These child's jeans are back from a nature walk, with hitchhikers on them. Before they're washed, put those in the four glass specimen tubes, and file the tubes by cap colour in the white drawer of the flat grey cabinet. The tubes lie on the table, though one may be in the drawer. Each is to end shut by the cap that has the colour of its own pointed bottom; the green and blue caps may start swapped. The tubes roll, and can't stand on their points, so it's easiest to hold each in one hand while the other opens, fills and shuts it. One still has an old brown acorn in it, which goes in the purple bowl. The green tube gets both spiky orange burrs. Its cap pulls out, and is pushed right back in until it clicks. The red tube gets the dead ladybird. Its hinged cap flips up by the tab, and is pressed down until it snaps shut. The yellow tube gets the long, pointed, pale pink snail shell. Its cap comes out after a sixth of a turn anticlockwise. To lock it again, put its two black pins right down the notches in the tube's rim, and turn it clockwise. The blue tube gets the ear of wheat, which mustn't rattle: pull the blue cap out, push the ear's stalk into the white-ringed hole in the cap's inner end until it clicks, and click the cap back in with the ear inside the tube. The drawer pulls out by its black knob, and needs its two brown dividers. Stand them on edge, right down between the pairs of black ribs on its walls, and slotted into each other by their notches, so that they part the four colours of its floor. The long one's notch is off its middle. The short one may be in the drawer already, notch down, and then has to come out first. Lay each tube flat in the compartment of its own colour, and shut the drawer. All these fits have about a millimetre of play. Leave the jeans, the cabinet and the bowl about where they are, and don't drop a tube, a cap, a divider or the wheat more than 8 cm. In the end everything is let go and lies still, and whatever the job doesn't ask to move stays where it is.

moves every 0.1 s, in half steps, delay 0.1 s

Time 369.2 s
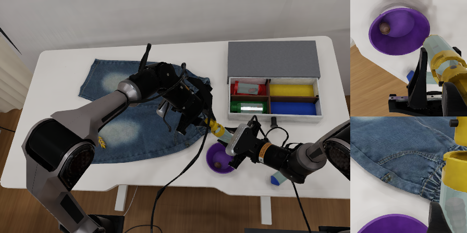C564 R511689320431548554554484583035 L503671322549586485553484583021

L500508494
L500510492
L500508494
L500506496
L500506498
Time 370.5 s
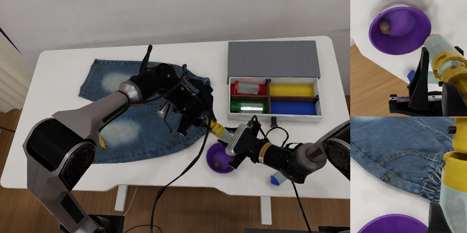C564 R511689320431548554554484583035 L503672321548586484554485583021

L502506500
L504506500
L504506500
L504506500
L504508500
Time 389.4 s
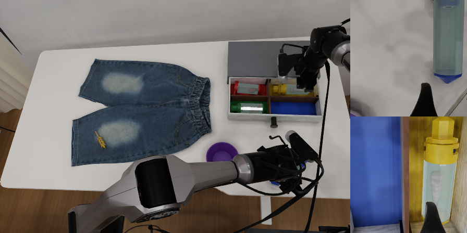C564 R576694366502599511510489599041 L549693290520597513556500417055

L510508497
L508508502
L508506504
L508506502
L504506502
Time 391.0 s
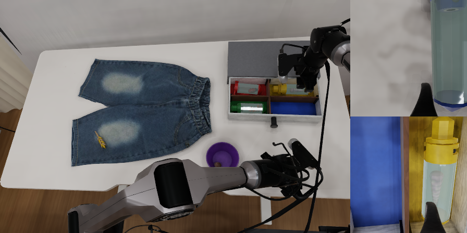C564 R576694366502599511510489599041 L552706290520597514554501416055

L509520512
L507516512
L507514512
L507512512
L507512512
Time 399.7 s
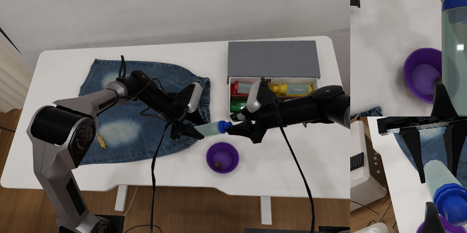C564 R514663317416554507530535589041 L497677317569564467478476406035

R486518501
R488518501
R492514500
R496510500
R500508500
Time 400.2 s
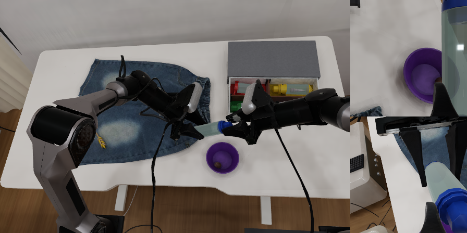C564 R512665317416553507529535589041 L497677317569564467478476406035

R500508498
R500508498
R500506500
R500504500
hold
hold
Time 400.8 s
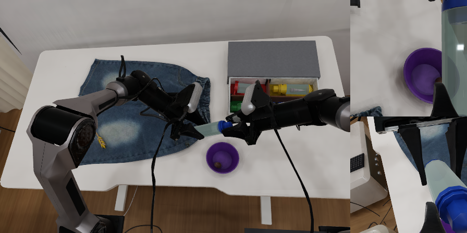C564 R512666317416554506529536589041 L497677317569564467478476406035

hold
R500500500500500500460
R500500500500500500460
R500500500500500500474
R500500500500500500480
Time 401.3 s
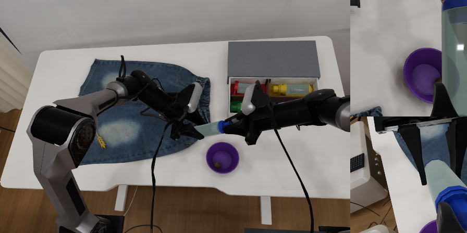C564 R512666317416554506530536589021 L497677317569564467478476406035

R500500500500500500480
R500500500500500500480
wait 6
R514492499
R530482498
R540474494
R550468493
R540476496 L494508498
R524488495 L494508498
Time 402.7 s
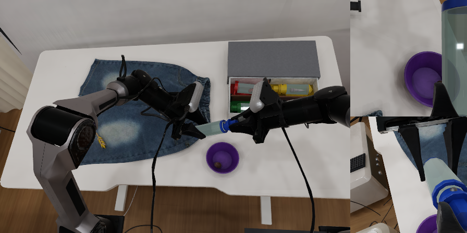C564 R518663317416554507530535589021 L497676318570564468478476405035

R508492494 L498506496
R504490494 L502504494
R504490494 L502504496
R504490494 L502504496
R504492496 L502504496
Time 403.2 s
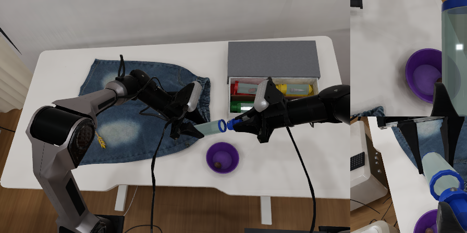C564 R519662316416554506530536589021 L497676318569564468478476405035

R502496498 L502502496
hold
hold
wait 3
R508494500 L487526487505502512490
R516490499 L476550471509502526490
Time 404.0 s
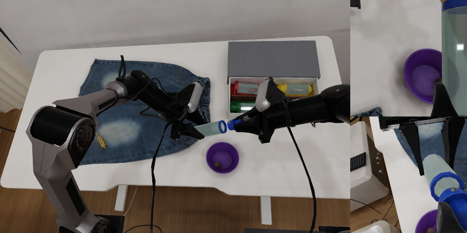C564 R519661316416553506529536589021 L497677317568565467478476406035

R518490497 L474552469511502527490
R512494497 L466552470516504531490
R504496498 L460552472520504533490
L465542480517504527490
L459542480521506527490
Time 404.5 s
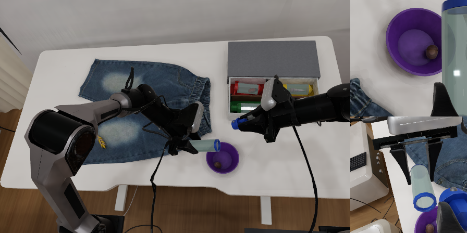C564 R522660316416553506529536589021 L490689308551581470478479405035

L453544478528508529490
L463532484523506523490
L459532486527508523490
L453532486531512524490
L455542488531512522490
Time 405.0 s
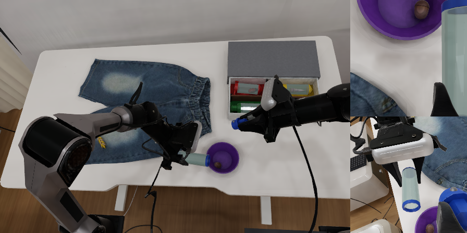C564 R522660316416553506529536589021 L481697303534592481474489404035

L466546494527510517490
L476542501522508509490
L488526507516504505490
L494526508510504501490
L500524508
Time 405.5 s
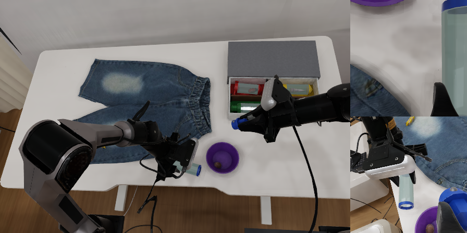C564 R522660316416553506529536589021 L476705301525596491469499405035

L500526506
L498522506
L498520506
L498520506
L498520506
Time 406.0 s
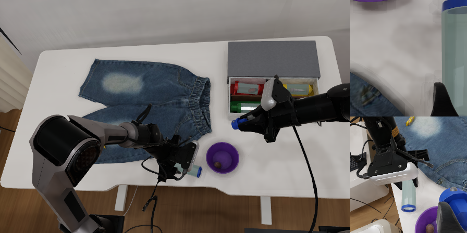C564 R522660316416553506529536589021 L476710301525596491468500405035

L496518506
L496512506
L496506506
L496504506
L496502506
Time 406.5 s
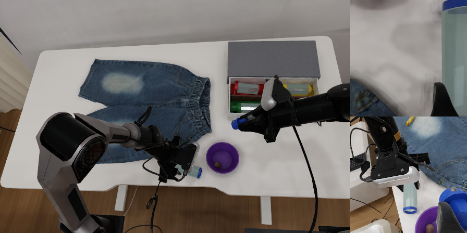C564 R522660316416553506529536589021 L476711301526596492468500405035

L496502506
L496502506
L496502504
hold
hold
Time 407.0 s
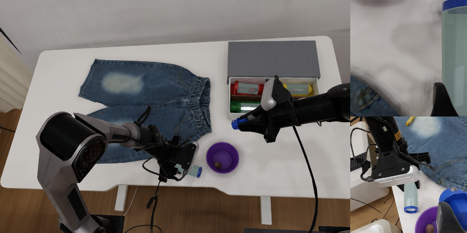C564 R522660316416553506529536589021 L476711301526596492469500405035

hold
L498502502502500502516
L498502500502500502516
L498500500500500502513
hold
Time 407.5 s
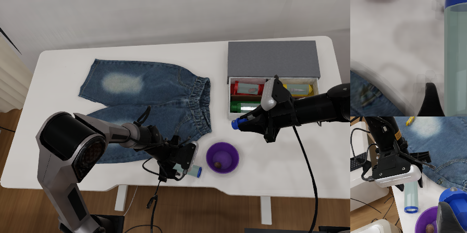C564 R522660316416553506529536589021 L476712302525597494470502405049

L502498496
L504498496
L504498498
L504498498
L504498498
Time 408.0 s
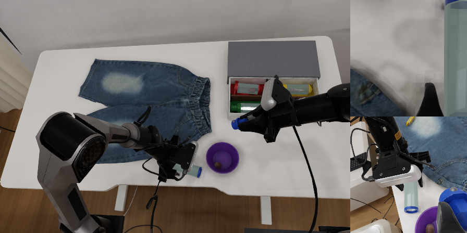C564 R522660316416553506529536589021 L475712302524597493470501405049

L504498500
L504498502
hold
hold
hold
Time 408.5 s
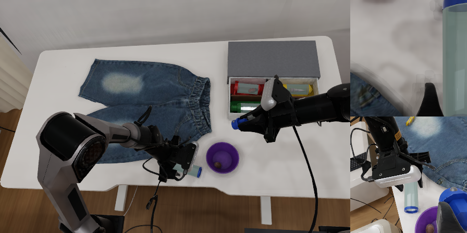C564 R522660316416553506529536589021 L476711302525597493469501405049

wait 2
L500452500
L500404500
L489398515496482500500
L477416529494466502500
L468444536490452505500
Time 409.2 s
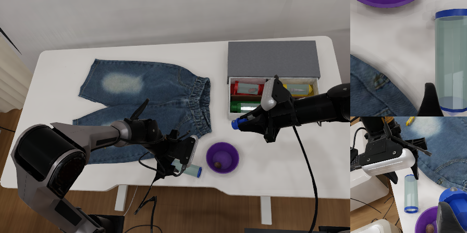C564 R522660316416553506529536589021 L475697304525597493478498402049

L464458540490448505500
L460466540492448504500
L458470540492448504500
L454472540494448504500
L454474538494448506500
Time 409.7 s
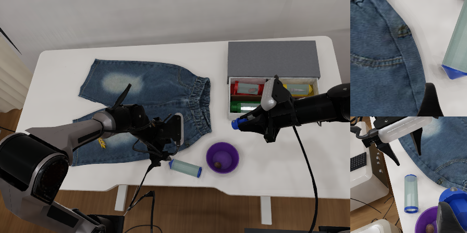C564 R522660316416553506529536589021 L467691311523597495515491401049

L452476537494448506500
L450478535494448506500
L448480535494448506500
L448480533496448506500
L446482531496448506500
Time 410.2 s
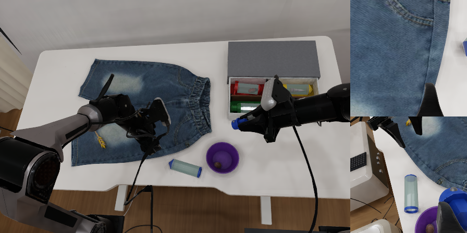C564 R522660316416553506529536589021 L458688317520598496545488412049

L446484531496448506500
L445486529496448506500
L443486529498448506500
L443488527498448506500
L441488525498448506500
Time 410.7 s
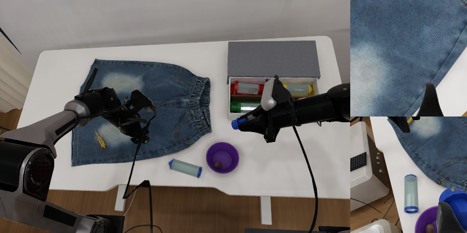C564 R522660316416553506529536589021 L447686321515599498574487434049

L441490523498448506500
L439492521498448506500
L439494521498448506500
L439496519498448506500
L439498517498448508500
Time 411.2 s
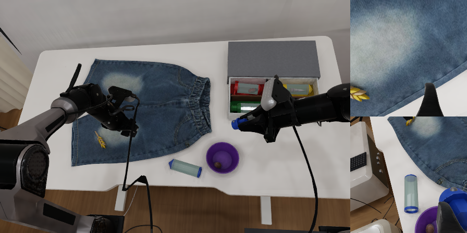C564 R522660316416553506529536589021 L434685325510599500594490469049

L439502513498448508500
L437506511498448506496
L437508511498448506500
L437510511498446506500
L435512511500446506500
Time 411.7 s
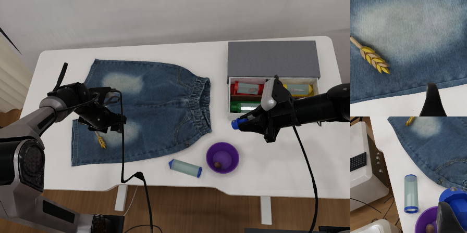C564 R522660316416553506529536589021 L422687326505600499600495505046

L434514509500448506500
L434516507500448506500
L438518509502450506500
L442518511504456506500
L452516510506464506500
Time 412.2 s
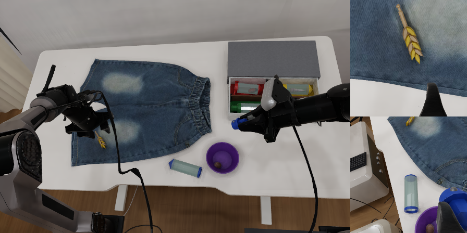C564 R522660316416553506529536589021 L411690325502600497593499537046

L460516510506472506500
L468514510506476504500
L472514507504480504500
L476514505504484502500
L478514505504486502500
